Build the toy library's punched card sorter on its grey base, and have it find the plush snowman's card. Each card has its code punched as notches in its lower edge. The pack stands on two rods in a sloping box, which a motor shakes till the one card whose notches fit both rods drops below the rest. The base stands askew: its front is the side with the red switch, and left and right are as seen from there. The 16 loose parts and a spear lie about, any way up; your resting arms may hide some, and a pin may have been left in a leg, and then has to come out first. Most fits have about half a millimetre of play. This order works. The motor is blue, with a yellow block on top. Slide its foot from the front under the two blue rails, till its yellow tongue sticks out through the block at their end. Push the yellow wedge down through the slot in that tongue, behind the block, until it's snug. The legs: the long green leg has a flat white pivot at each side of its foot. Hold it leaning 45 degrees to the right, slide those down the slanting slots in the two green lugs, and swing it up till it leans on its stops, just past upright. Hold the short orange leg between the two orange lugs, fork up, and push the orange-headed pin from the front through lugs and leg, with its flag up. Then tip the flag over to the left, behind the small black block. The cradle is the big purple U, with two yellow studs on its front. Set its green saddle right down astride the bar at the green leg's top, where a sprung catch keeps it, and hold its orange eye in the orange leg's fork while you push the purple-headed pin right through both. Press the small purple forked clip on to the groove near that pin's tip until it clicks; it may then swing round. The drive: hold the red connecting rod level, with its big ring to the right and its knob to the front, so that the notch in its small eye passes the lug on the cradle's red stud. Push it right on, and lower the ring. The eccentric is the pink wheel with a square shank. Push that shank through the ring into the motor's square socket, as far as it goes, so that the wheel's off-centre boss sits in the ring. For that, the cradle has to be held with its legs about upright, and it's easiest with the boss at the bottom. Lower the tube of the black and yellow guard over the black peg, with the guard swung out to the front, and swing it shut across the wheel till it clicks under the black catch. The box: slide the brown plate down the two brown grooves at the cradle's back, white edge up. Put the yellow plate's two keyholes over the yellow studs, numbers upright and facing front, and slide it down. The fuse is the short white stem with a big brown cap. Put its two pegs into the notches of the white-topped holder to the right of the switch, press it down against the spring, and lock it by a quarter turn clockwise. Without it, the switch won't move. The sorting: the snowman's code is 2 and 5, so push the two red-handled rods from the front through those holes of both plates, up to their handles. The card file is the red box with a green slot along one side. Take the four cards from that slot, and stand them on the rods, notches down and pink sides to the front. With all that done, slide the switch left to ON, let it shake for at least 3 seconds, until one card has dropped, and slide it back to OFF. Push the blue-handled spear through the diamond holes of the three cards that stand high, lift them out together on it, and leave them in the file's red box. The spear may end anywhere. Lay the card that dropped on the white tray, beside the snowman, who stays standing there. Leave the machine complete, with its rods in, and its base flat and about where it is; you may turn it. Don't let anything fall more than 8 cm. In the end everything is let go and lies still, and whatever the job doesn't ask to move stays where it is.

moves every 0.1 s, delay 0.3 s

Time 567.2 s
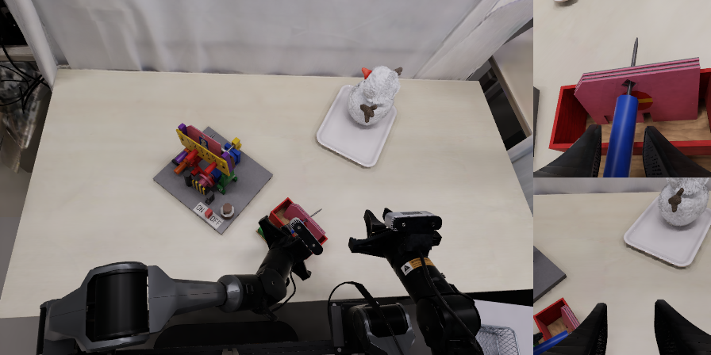C565 R567649305488560579599501514031 L536692302536566566566532432028

R469489525491489499500 L467477522498493500500
R474492518493490499500 L474483518498494500500
R473494518494490500500 L473483515498495500500
R470495520493489500500 L470481515498495500500
R466495523493488499500 L466478517498494500500
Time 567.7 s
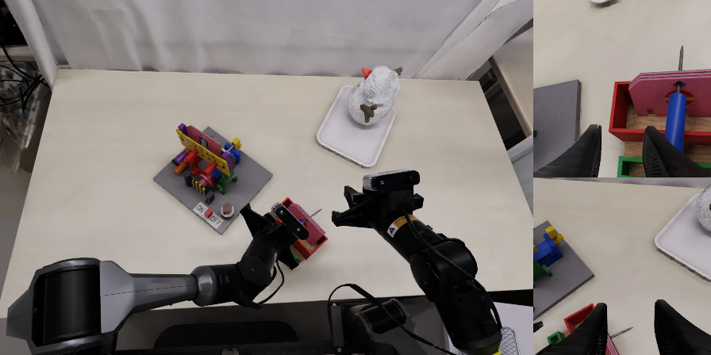C565 R555644315479568570596502527031 L524681308530567568573530438028

R472496517494491500500 L473483514498495500500
R471499517494491500500 L471484512498495499500
R468502519493490500500 L468483511498495499500
R464501522494489500500 L463481512497495498500
R471501516495491500500 L472485509498496499500
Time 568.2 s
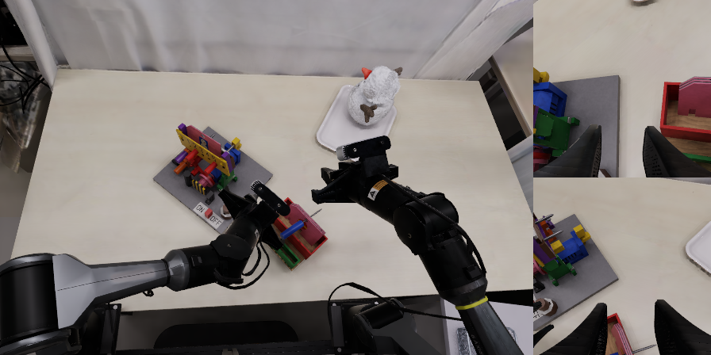C565 R543643323471574560592504538031 L513673315525568568578528443028

R471503515495491500500 L471485507498496498500
R468505516495490500500 L467484506498496498500
R463506519494489501500 L462481506497496497500
R470505514495491501500 L470486505498497498500
R470507514495491501500 L470486502498497497500
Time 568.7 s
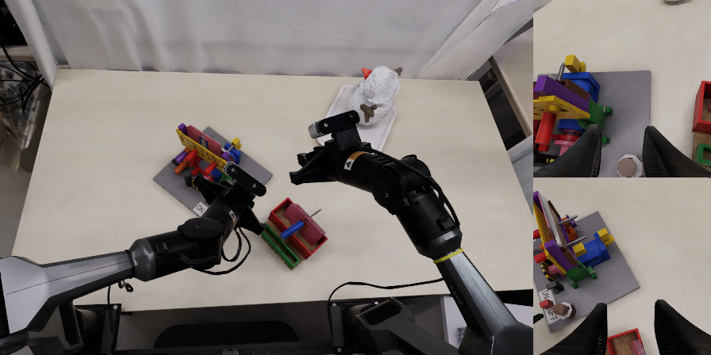C565 R532644330465578552588507548031 L501666318522570568582525448028

R467509514495490501500 L466486500498496497500
R462511516495489501500 L461483500498496496500
R469509511496491501500 L470487500499497497500
R470511510496491501500 L470487497499498496500
R467513511496490501500 L467486494499497495500
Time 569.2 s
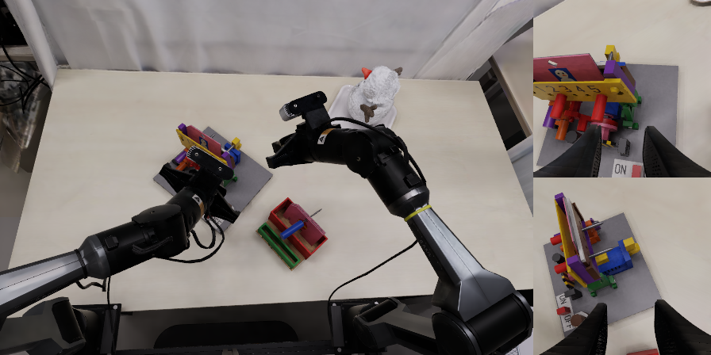C565 R519648337458580543581512557031 L486659320520571568586520454028

R463515513495489501500 L462484493500497494500
R470512509496491501500 L471488494500498496500
R471513506496492501500 L472488491501499495500
R470514506496491501500 L469487488502499494500
R466516507496490502500 L465485486503498493500
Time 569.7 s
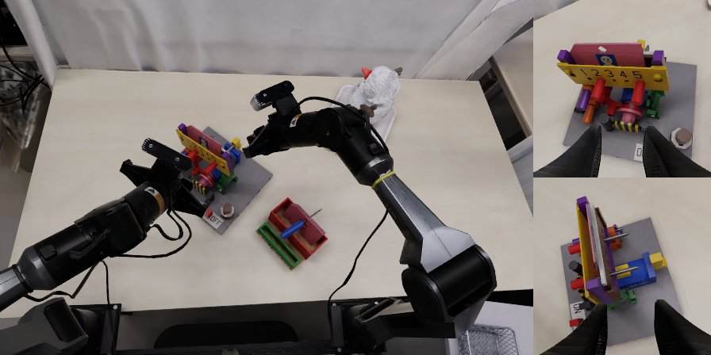C565 R507654343452581533574517565031 L472653319521570568590514458028

R473513504497492501500 L474488489502499494500
R477512502497493501500 L476489486504499494500
R480509501498494501500 L477489483505500494500
R481508501498494501500 L477489482506500494500
R483508500498495501500 L481490485505500495500
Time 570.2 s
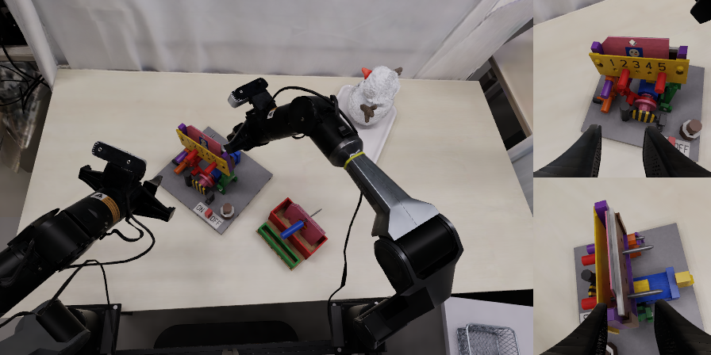C565 R498660346448582526568521570031 L460647314524567570592508461028

R486505499498496501500 L487493489504500496500
R491502497498497501500 L491495491504500497500
R493500496 L493496491504500497500
R495499496 L493496492504500497500
R495499497 L494496493504500497500
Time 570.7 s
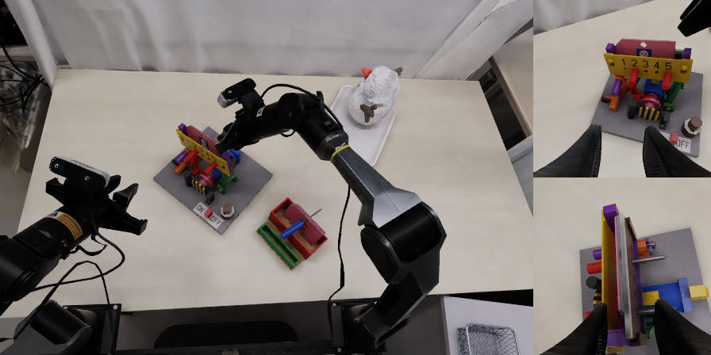C565 R493663348446582522565523572031 L452643308527561574593504463028

R495499497 L495497493504501498500
R496500497 L495497494504500498500
R497500497 L495496494504500498500
L496497495503500498500
L498498497
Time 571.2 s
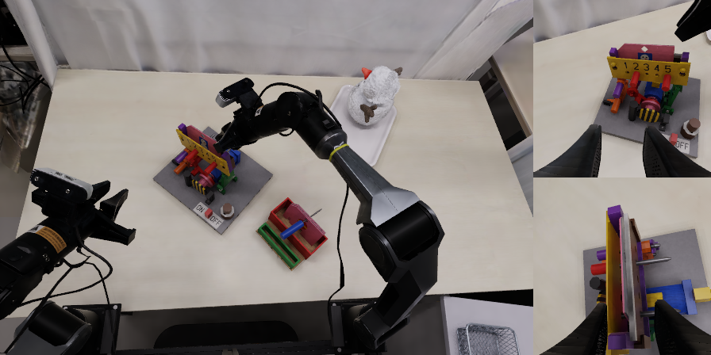C565 R492663347446581521564524573031 L449641304529556578593503463028

hold
hold
hold
hold
L501498501
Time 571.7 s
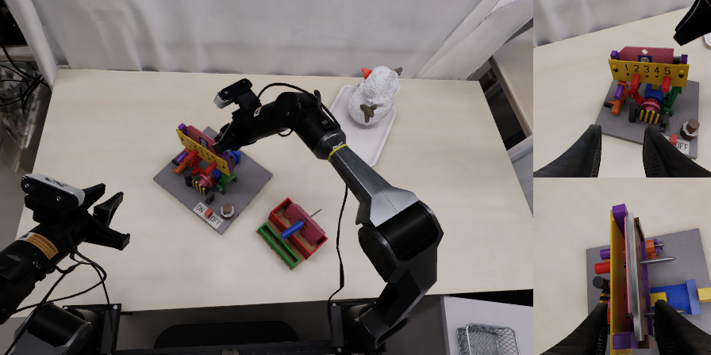C565 R492663347446582520564524573031 L448641303530555578593503463028

L501498501
L501498501
hold
hold
hold
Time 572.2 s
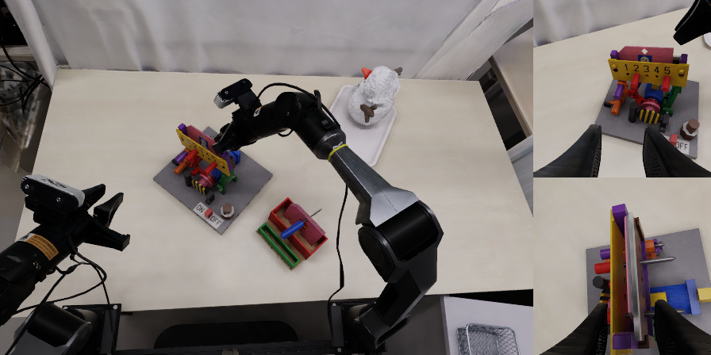C565 R492663347446582520564524573031 L448641303530554579593502463028

hold
R495507502501500499500
R491513504502500498500
R490514505
R492513507503500499500
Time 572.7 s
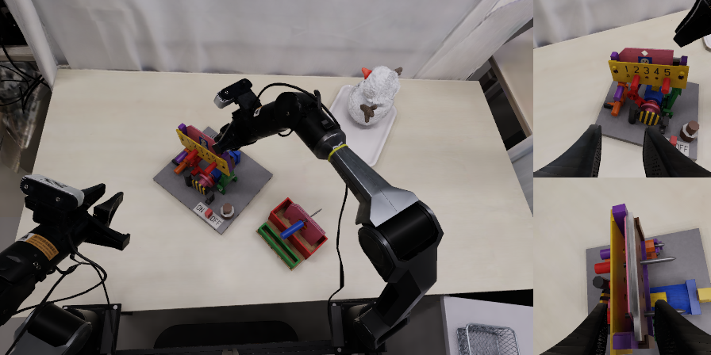C565 R491663346446582520563524573031 L448641303530554579593502463028

R494510507503500499500
R496508507503501499500
R497506505
R497506505
R497506505
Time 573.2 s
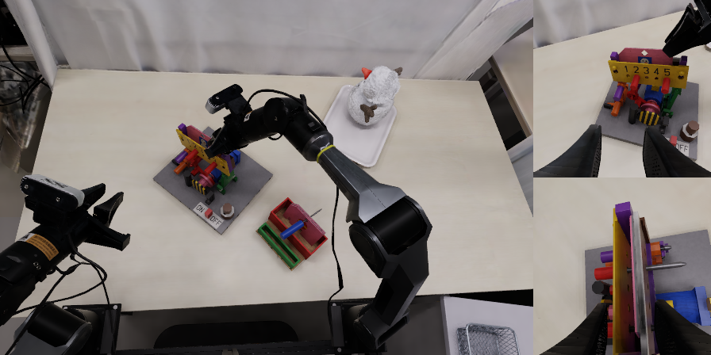C565 R487669347446582520563523574031 L448641303530554579593502463028

R497508506
R498506506
R499503505
R500500504
R501499504
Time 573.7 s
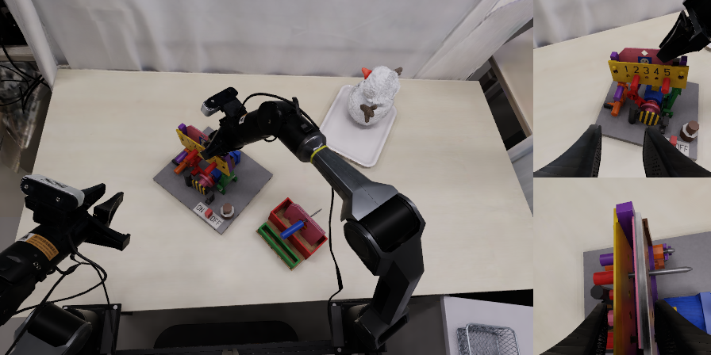C565 R485671348447582520563523574031 L448641303530554579593502463028

R502499504
R502499505
R502499504
R501499502
R501500501
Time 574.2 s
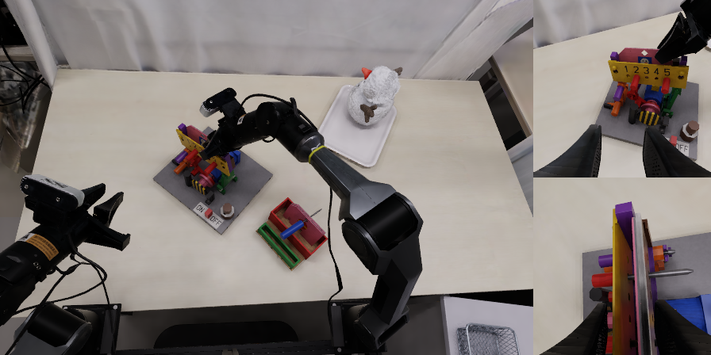C565 R485672348447582521563522574031 L448641303530554579593502463028

hold
hold
hold
R500500500500500500469
R501500500500500500469
R501500500500500500484
